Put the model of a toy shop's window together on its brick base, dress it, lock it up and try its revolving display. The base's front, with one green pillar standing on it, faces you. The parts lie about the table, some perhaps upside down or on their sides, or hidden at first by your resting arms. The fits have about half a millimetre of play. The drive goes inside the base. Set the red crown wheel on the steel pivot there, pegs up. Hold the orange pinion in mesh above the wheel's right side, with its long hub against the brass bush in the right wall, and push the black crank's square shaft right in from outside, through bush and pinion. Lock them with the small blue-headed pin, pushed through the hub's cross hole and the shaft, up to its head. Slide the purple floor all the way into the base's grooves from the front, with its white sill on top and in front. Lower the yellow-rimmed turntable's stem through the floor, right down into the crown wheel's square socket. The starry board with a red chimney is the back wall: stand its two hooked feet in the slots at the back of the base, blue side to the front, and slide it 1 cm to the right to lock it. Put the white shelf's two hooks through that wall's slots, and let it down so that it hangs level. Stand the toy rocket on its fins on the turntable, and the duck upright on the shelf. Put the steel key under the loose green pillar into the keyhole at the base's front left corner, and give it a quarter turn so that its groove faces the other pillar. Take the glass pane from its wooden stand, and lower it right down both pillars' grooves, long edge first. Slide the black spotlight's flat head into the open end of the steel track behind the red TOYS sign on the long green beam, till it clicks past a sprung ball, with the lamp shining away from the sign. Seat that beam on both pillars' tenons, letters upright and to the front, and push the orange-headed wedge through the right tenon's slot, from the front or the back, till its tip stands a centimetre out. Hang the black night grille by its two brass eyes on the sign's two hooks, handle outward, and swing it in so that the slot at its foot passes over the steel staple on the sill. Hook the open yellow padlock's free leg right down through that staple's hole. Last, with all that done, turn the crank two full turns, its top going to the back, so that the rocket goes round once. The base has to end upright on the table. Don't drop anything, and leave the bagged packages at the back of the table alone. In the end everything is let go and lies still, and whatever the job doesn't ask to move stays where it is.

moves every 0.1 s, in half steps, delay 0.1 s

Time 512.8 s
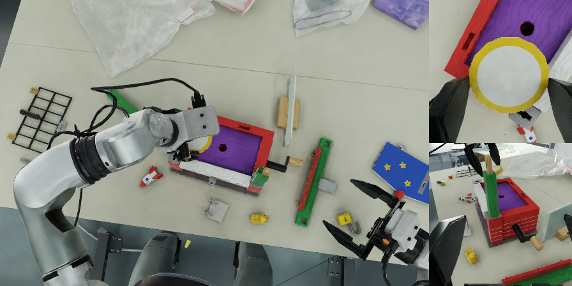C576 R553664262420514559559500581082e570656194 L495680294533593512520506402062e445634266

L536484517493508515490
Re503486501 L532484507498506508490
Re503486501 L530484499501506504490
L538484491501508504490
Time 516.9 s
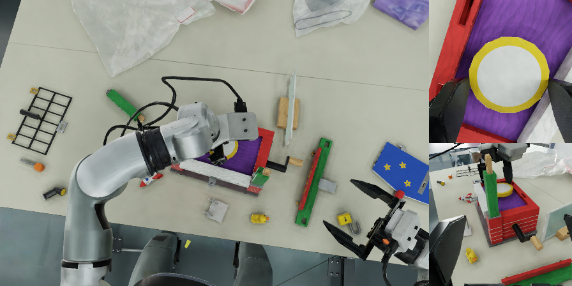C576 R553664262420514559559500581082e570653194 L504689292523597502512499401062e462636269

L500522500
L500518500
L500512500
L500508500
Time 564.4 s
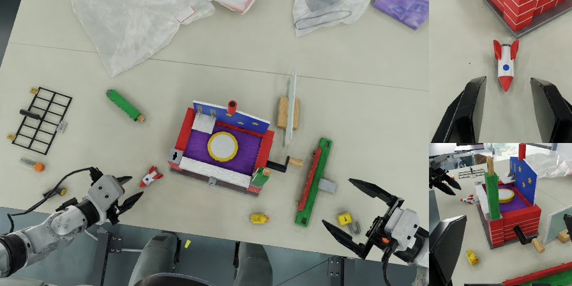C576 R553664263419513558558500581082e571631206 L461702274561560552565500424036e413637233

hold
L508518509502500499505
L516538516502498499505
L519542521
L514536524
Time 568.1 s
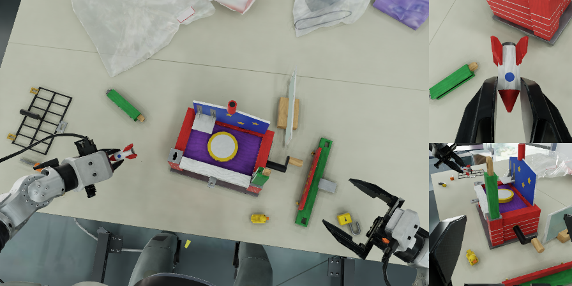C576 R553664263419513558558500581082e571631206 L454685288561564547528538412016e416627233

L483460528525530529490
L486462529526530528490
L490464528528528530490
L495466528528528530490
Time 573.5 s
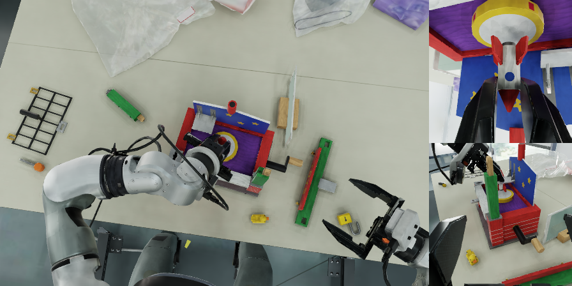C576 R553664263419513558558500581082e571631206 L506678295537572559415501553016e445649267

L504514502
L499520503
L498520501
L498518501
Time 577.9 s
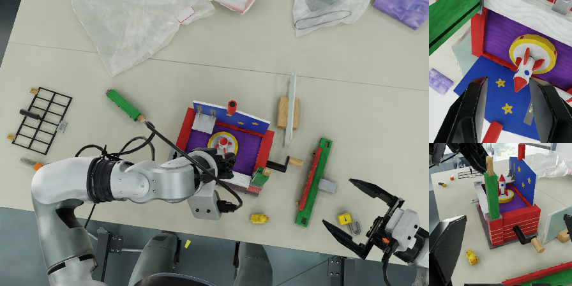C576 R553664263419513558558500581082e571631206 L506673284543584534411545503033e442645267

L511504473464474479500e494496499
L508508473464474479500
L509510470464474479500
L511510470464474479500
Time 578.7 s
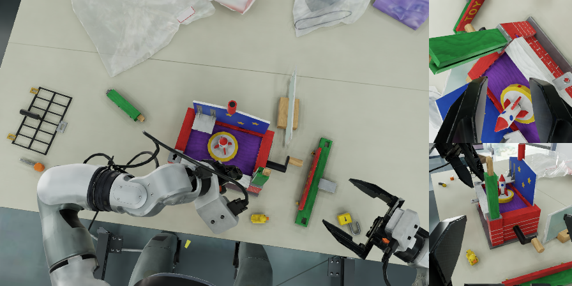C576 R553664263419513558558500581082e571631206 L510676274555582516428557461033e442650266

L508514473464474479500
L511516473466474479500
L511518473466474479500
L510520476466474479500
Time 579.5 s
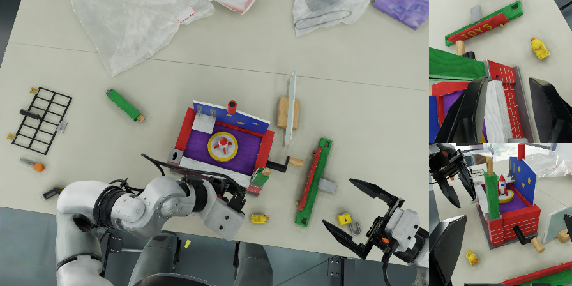C576 R553664263419513558558500581082e571631206 L514683264572569504462545419033e444668260

L507530478468474481500
L505534479469476480500
L507534478469478480500
L507536478469478480500
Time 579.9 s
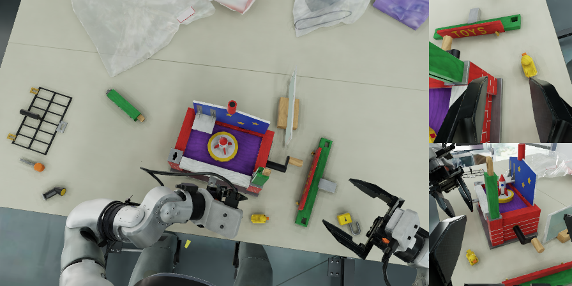C576 R553664263419513558558500581082e571631206 L515689261578562503478532408033e444677253

L509536482469478480500
L508538483473480482500
L507534485477482484500
L506528484481488486500
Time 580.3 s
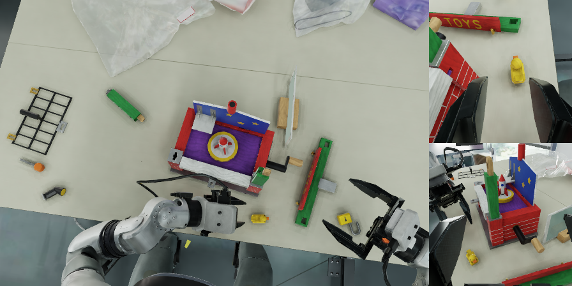C576 R553664263419513558558500581082e571631206 L516695258584554505495516401033e443685242

L505514487488494489500
L504512485489496491500
L506512484489498491500
L506516481487496492500
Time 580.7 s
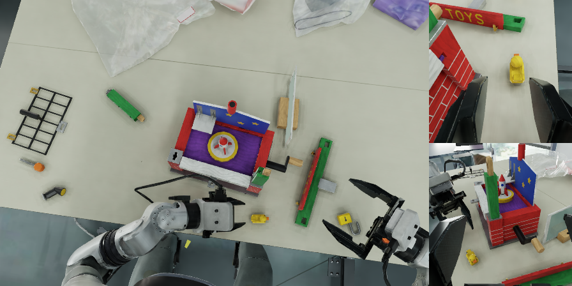C576 R553664263419513558558500581082e571631206 L517699258586550507503509400033e442687235

L508514483487496492500
L506514481487496492500
L506514481487498492500
L506508481491500494500
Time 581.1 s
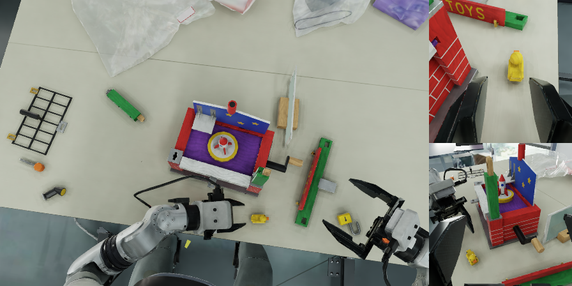C576 R553664263419513558558500581082e571631206 L517702258587548509509503400033e442688231

L506502481494502495500
L505500482495504496500
L504500481495504496500
L505500479496504498500
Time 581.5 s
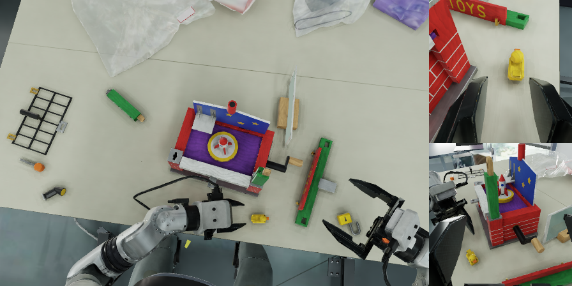C576 R553664263419513558558500581082e571631206 L517702258588547509510502400033e442689230

L505498479496504498500
L505496482496504498500
L502500489
L501500494
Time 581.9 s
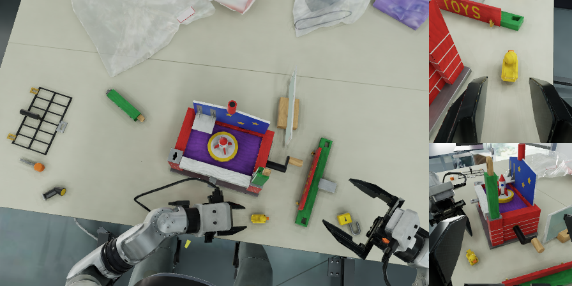C576 R553664263419513558558500581082e571631206 L517702256588546507508500400033e442689230

hold
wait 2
L514516500502502499508
L527534501501502497508
L534542503502500499505
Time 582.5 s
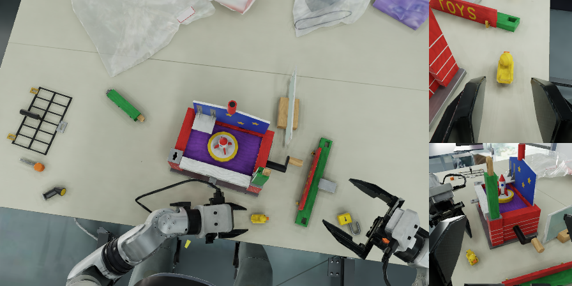C576 R553664263419513558558500581082e571631206 L519703255589545506507499400038e443689229

L529540507
L526528506
L522522507
L515514507
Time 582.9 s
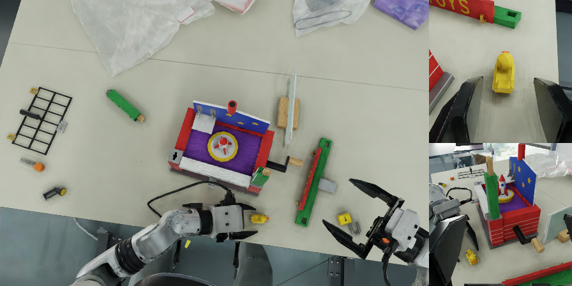C576 R553664263419513558558500581082e571631206 L525709255589544506507498400041e446690229

L505508507
L501502504
L499500506
L499500506504500499460
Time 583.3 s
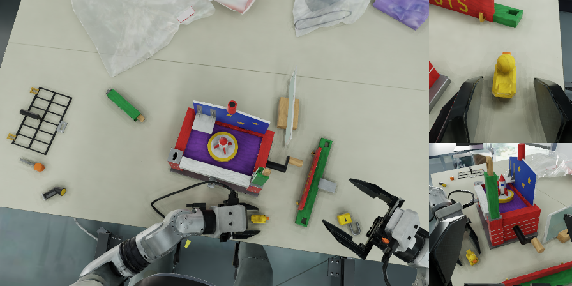C576 R553664263419513558558500581082e571631206 L525710255589545506507498400041e447690229

L499500506504500499460
L501502504503500501473
L499502503501500502483
L499502503501500502483
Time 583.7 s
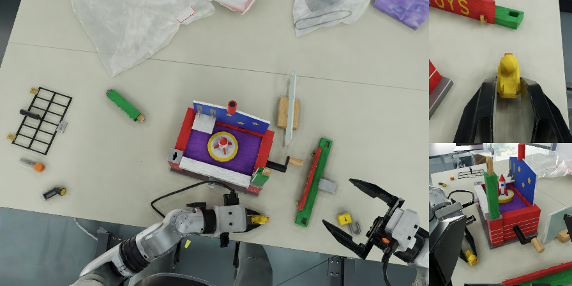C576 R553664263419513558558500581082e571631206 L526710256590544506507500400017e447690230

L498502501498500501483
L498472501
L500442500
L500446500
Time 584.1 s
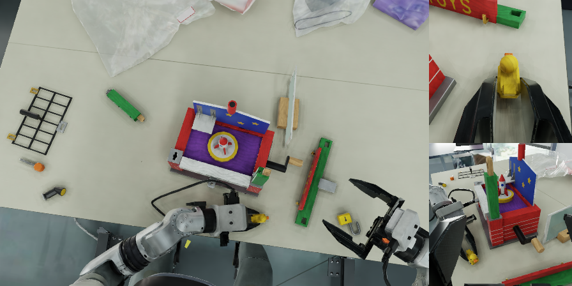C576 R553664263419513558558500581082e571631206 L525707257589546507508501400017e448690230

L501468494
L501492494
L502494496
L502494496
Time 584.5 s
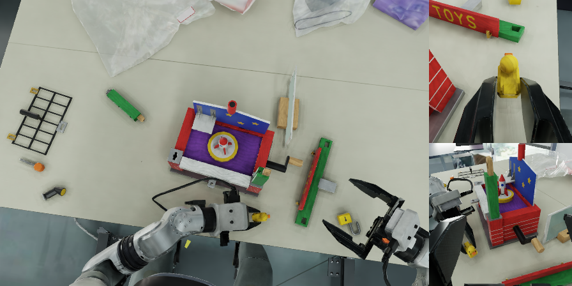C576 R553664263419513558558500581082e571631206 L525704257589546507508501400017e448690232

L502494496
L501494497
L502496499
hold
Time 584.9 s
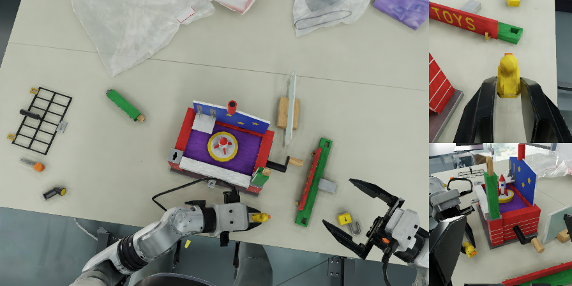C576 R553664263419513558558500581082e571631206 L525703256589545507507500400017e448690232

hold
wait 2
L483474497502490499490
L468448495502480499490
L448424502502470496490
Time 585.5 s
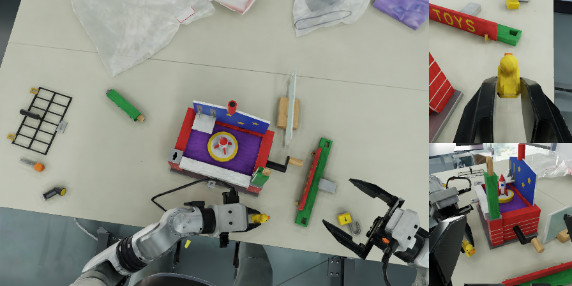C576 R553664263419513558558500581082e571631206 L524700256589544508510499400017e448690231

L435420515503462498490
L432434539504464492490
Re500500500 L454464536503476493490e523508467
L475484524502488496490e520508469
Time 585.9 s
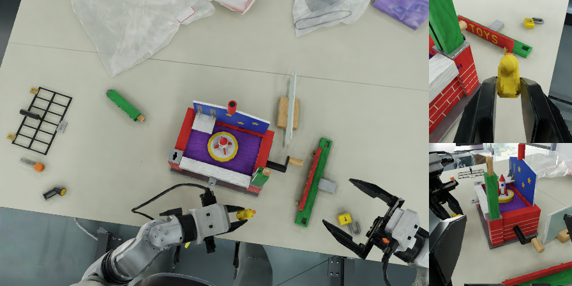C576 R553664263419513558558500581082e571631206 L516689258588541524527499404017e449691228

L489490512506492498490
L489500505505496504490
L496496501
L500494500
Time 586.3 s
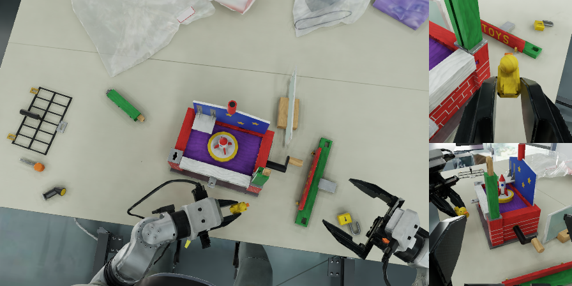C576 R553664263419513558558500581082e571631206 L513688260587540528531499405017e451692225

L499494498
L501494497
L499494498
L501492497
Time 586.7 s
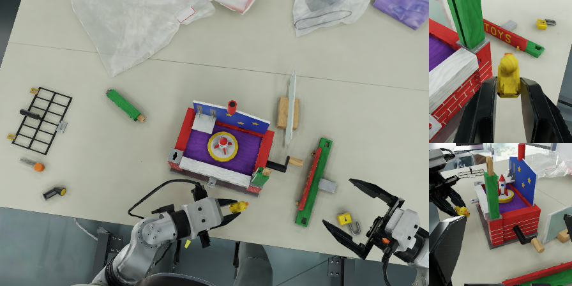C576 R553664263419513558558500581082e571631206 L513688261587541529532500405017e452692224

L502492499
L500492500e493498505
L500494500e492498506
L502492496
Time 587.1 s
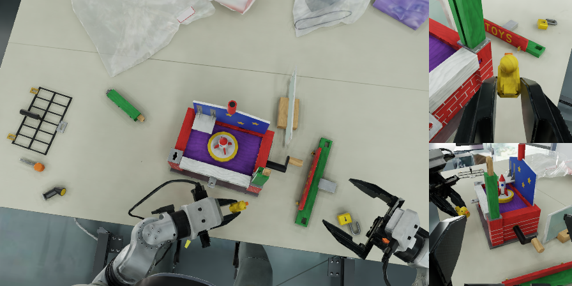C576 R553664263419513558558500581082e571631206 L513688261587541529531500405017e452692224

L501490497
L500490500
L497492502
L499494498
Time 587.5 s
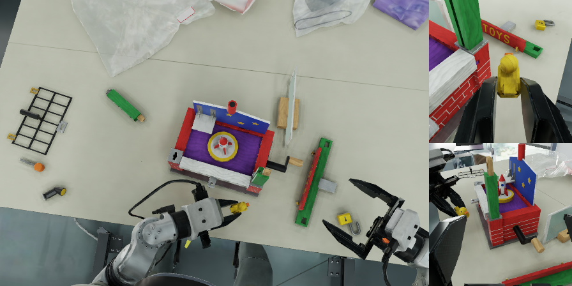C576 R553664263419513558558500581082e571631206 L513688260587541528531499405017e452692225

L499492498
L501492497
L500492500
L500492500
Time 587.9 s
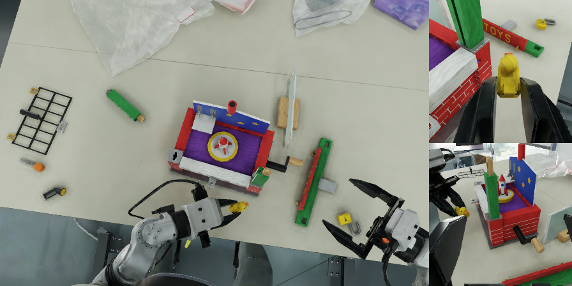C576 R553664263419513558558500581082e571631206 L513688261587541529532500405017e452692224

L501492497
L501494497
L500494500
L500492500e493498507
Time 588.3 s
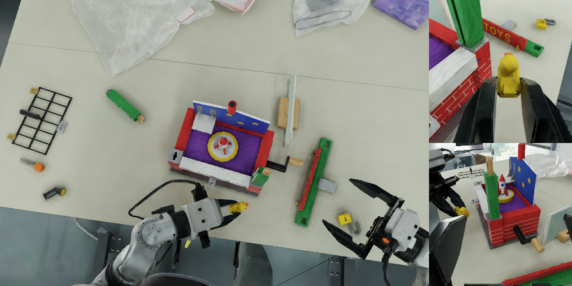C576 R553664263419513558558500581082e571631206 L513688260587541529531500405017e452692224

L500492500
L502492496
L502492499
L498492501
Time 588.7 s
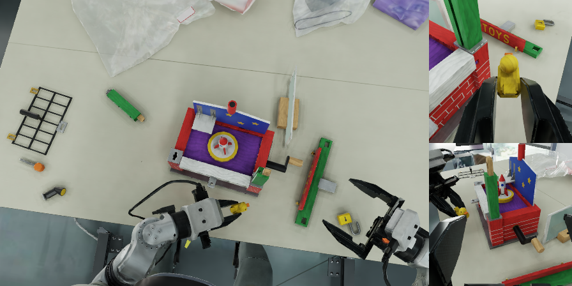C576 R553664263419513558558500581082e571631206 L514688260587540528531499405017e452692224

L498492501
L472488512
L444484524503496498490
L437482531504492499490e518504473
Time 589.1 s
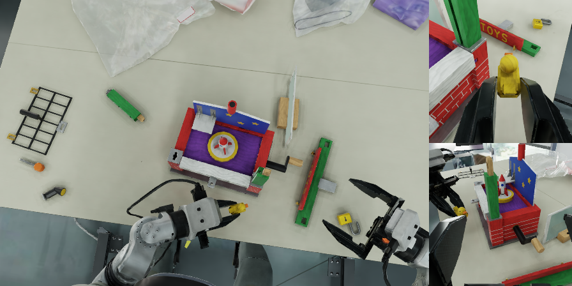C576 R553664263419513558558500581082e571631206 L510687261588540527530498405017e452692224

L432482532506490501490
L428482532506492501490
L440486526503494501490
L438484526503494501490
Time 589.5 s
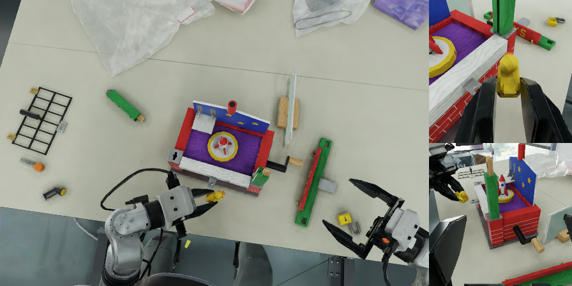C576 R553664263419513558558500581082e571631206 L500685266586540532535499406017e454692222

L436482524501496497490
L443484522
L441484523501494497490e451490517
L433490526497494499490e442486515
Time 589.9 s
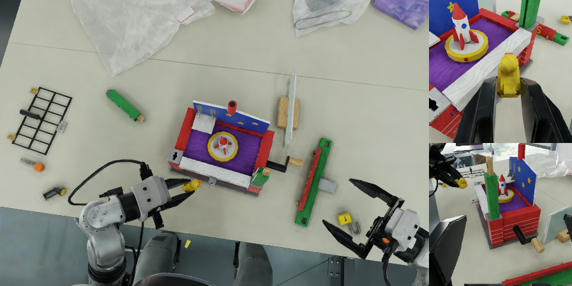C576 R553664263419513558558500581082e571631206 L490682271585539536538502408017e450691225

L425490532494492499490
L424490535492490496490
L418500539487488495490
L411510547479486495490e446476510
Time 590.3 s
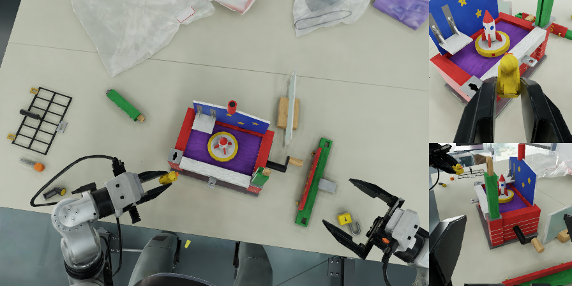C576 R553664263419513558558500581082e571631206 L478675274583538542540513409017e440688228

L404516554472484490490e444472510
L399516557468480485490
L394514558469476483490
L393508556470474481490
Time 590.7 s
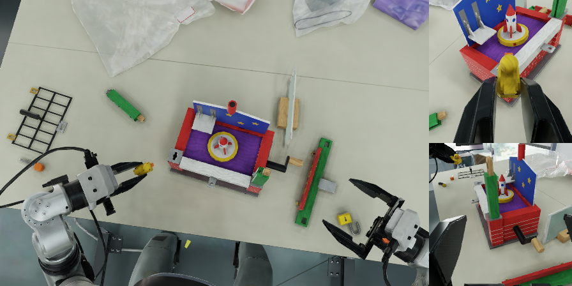C576 R553664263419513558558500581082e571631206 L468673278580540544542515410017e433684230

L390502556470472481490
L391496553471470479490
L390476544474462476490e451452499
L389458537476452475490e449446496
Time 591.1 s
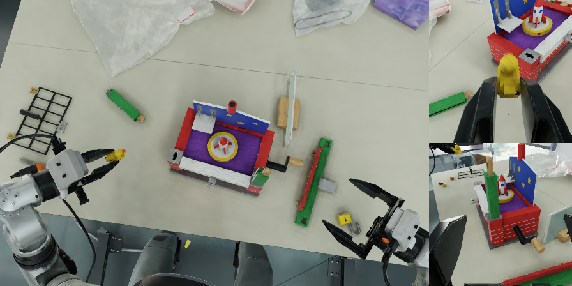C576 R553664263419513558558500581082e571631206 L456669283575543550549514414017e426678232

L433450512478448474490
L477450491480446470490
L507478500481458472490
L509504523479468473490
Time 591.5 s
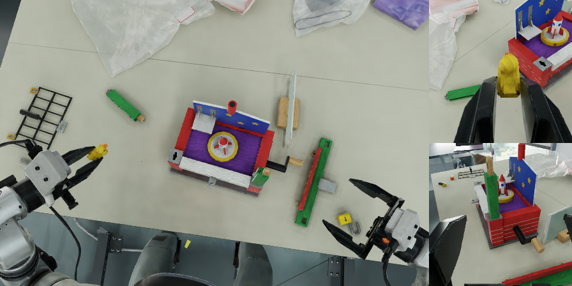C576 R553664263419513558558500581082e571631206 L454658281563541566566516427017e421672233

L516528545478470471490
L529536550477468470490
L540534545477470470490e507502514
L547530543477468467490
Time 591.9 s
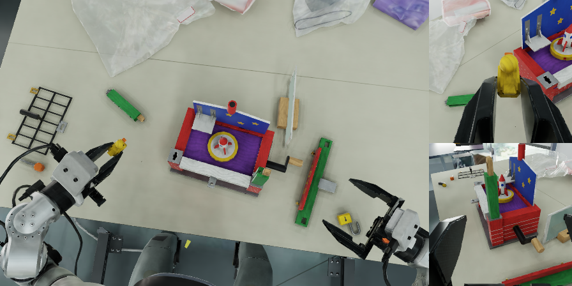C576 R553664263419513558558500581082e571631206 L462662286555538574574517435017e423673236

L555530545479468466490
L553536549477466467490e513506515
L541542559476462473490e519506521
L538548566477460477490
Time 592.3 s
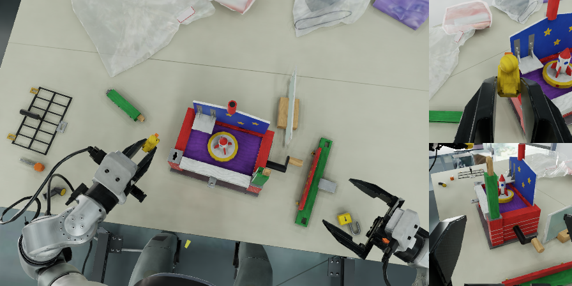C576 R553664263419513558558500581082e571631206 L478664287553530579581512442017e428675241

L531556578476456483490
L529568582473462492490
L525578582470468499490
L516582581469472504490
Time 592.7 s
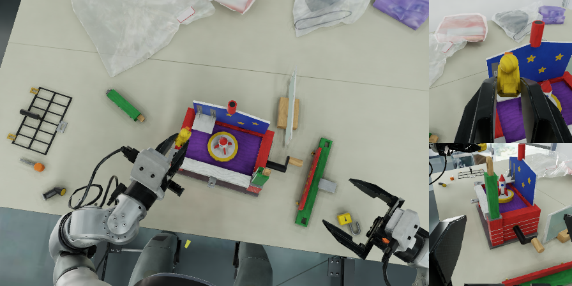C576 R553664263419513558558500581082e571631206 L491664291550522584586503448017e437679246

L504580573471474508490
L499580569471476510490
L495578564471478510490
L495578564471478510490
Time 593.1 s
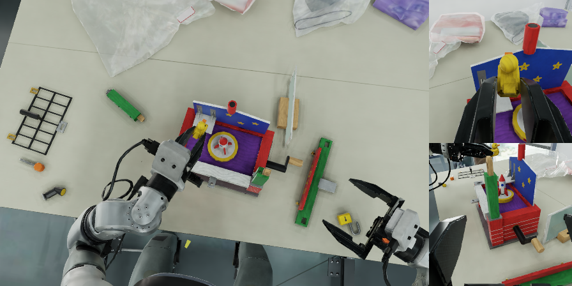C576 R553664263419513558558500581082e571631206 L497666294548522585587501450017e443681248

L490576560472478512490
L485574556474478511490
L478578554474480511490
L473582552474480511490
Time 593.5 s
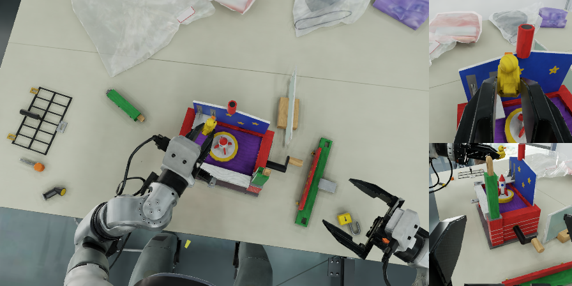C576 R553664263419513558558500581082e571631206 L500667296548522585587500451017e446681249

L470588552473478514490
L470590552473478514490
L469586550474478515490
L466582550474480515490
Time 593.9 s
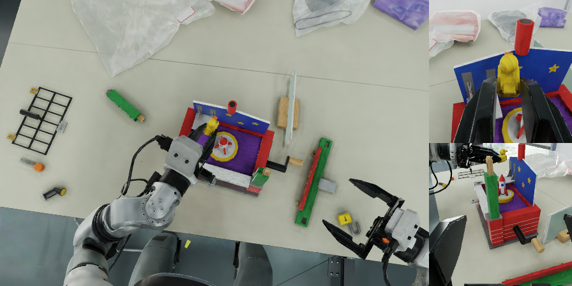C576 R553664263419513558558500581082e571631206 L501669296548522585587499451017e445682248

L466576550474480515490
L463576549474478515490
L465576548473478514490
L465576548473478514490
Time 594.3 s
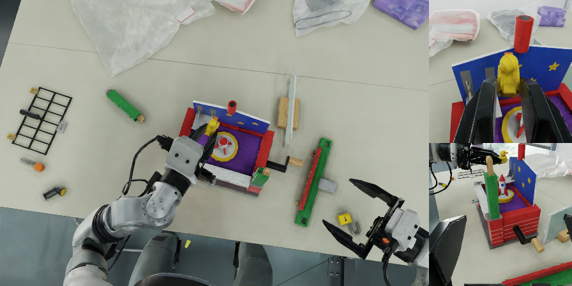C576 R553664263419513558558500581082e571631206 L501670297548523585587499451017e445682248

L468570546475480513490
L471562539479482512490
L477552530481486511490
L481542525485490510490
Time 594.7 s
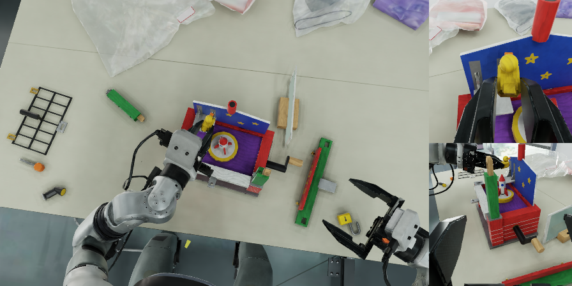C576 R553664263419513558558500581082e571631206 L499674300543528586589499455017e445682248

L485536517488492508490
L492526510492496506490
L496516505494498502490
L499510503
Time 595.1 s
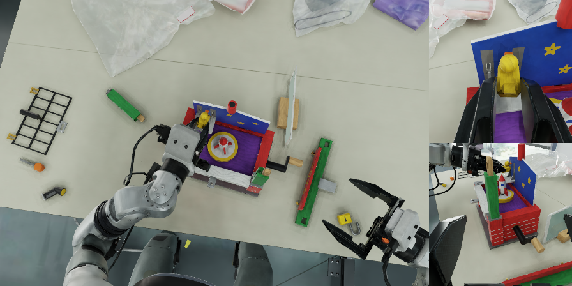C576 R553664263419513558558500581082e571631206 L497678302539534586591500459017e445682248

L500504500
hold
hold
hold
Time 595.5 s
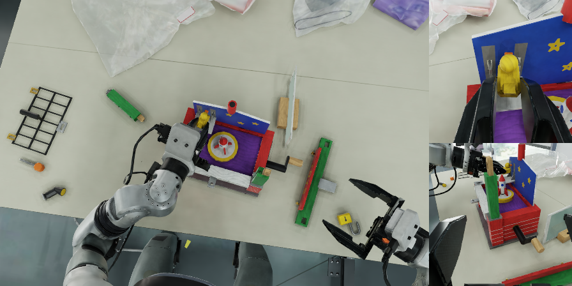C576 R553664263419513558558500581082e571631206 L497679302539535586591500459017e445682248

hold
L500504500
L500508500
L500514500
L497518499
L496514501
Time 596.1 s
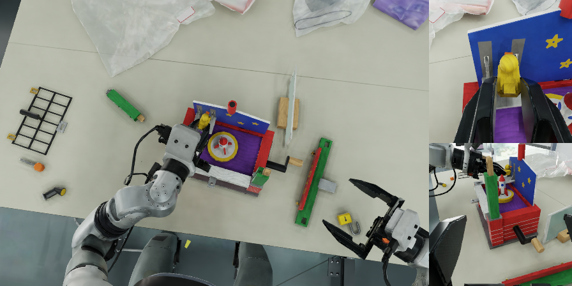C576 R553664263419513558558500581082e571631206 L497681302540535585591499458017e445682247

L497512502
L497512502
L497514502
L497514502
